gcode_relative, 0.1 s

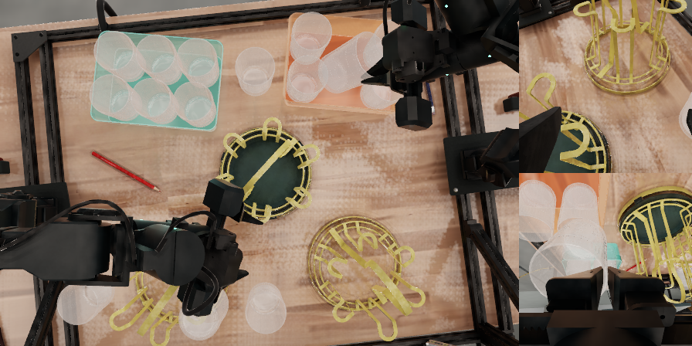R 156 -191 217, 3 63 -77, -99 10 5, 3. L -88 33 228, -22 -74 -64, -92 38 -13, 79. Camera 0 9 799, 4 -1 -100, -11 -99 1

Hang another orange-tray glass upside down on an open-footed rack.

T1 G91 G1 X-5.0 Y2.1 Z4.6 A2.5 B-0.5 C0.2 S0.0
T2 G91 G1 X9.1 Y-2.2 Z4.0 A-2.4 B0.8 C0.5 S79.8
